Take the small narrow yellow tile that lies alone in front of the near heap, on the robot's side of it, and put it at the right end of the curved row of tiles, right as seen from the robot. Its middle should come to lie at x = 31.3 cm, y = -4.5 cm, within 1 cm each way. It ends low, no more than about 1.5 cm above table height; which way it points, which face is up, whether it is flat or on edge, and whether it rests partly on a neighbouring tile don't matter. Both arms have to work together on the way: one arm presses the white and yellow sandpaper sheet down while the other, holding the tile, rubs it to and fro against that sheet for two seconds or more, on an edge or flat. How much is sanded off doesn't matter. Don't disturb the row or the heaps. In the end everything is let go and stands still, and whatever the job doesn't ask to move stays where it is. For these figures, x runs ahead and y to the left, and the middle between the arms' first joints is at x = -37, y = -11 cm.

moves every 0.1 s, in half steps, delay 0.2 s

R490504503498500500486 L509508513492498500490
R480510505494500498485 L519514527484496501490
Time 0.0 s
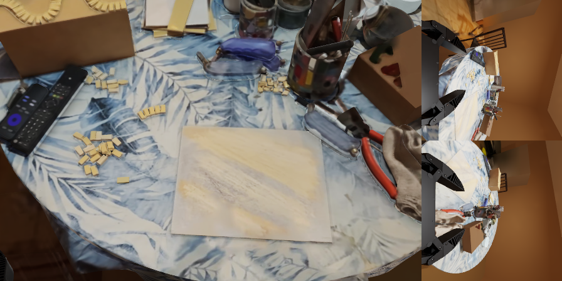C557 R589627322460526588591499542094e603651200 L430629298515525596599498485095e451652178

R457518512490500495473 L536512544480498503482
R441524517488500493479e534502546 L543516552474498503486e433514635
R445516513492498496487e534498538 L536508544482500501492e428494600
R451520511490498495480 L528506546482498503488
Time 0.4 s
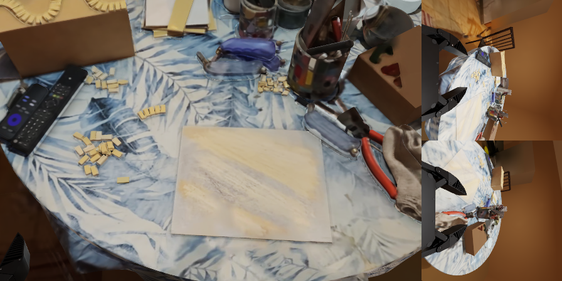C557 R582632324462534586592500540069e605652205 L435635305511542590599496489078e442653190

R443528515486498495484 L523526549472492502490
R447516513490496495488 L526526545472492500492e386434564
R447518513490498495480e495508564 L533532552466492500487e370408567
R443528517488500493484e500502566 L535544556458490502489e369390581
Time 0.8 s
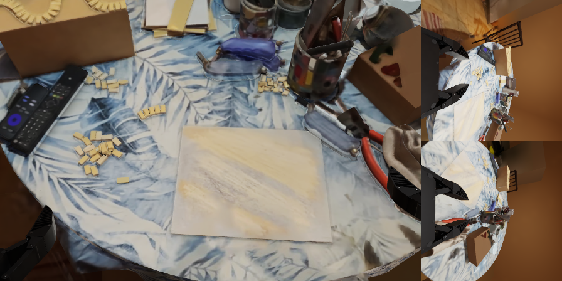C557 R574636327463541583591500541053e607653215 L440636312510548587599496491068e429649203

R457524516490498495488 L528550544460492502492e402404575
R459528514488498495480 L524554541462492504487e439422583
R455536518486502493483 L532544546466494504490
R461532516488500495488 L528528540476498503492
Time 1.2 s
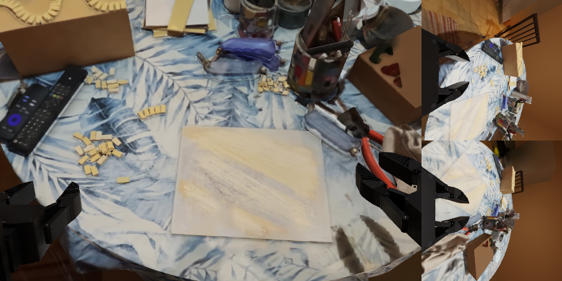C557 R563641329464549580591499541034e608653228 L447642321506566575600495497056e411634216

R455534512488498497484 L526528541478496501487
R451542513486500493487 L532536546474494501489e509462585
R455536512488498495491e498492538 L528528538478496501492e502458568
R457538512488498497490e498492534 L520530535478496505494
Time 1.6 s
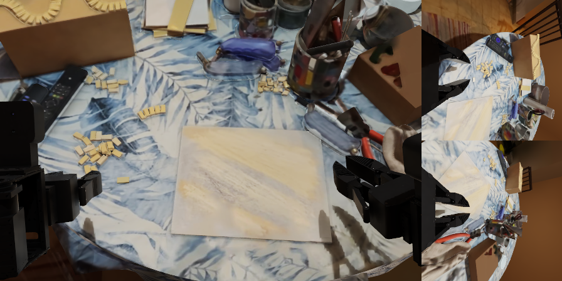C557 R555648332468557576592499540014e608652237 L453650329503580560600495501043e410627233

R459546512486500493493 L524540539474494503500
R460540508488498495500 L526534533478496501500e525468563
R468530506490498497500e511488523 L516528529482496501500e515460551
R480526505492500498500e529482520 L511526525484496503500
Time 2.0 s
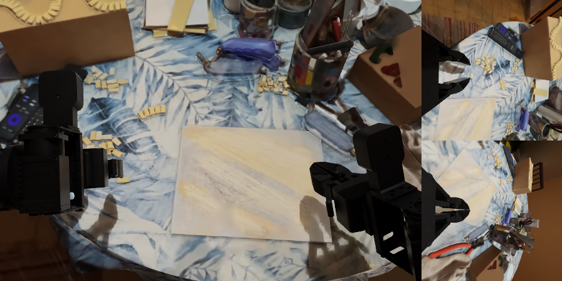C557 R545657334469565570591499541000e606651245 L459658337501590544600497506035e416621249

R486524503494500496500 L511526521484496503500
R488520503 L509522517488498501500
R488514503496500500500e523484513 L507516512490498501500e505466524
R490512501e533478518 L506514508492498500500e497460520
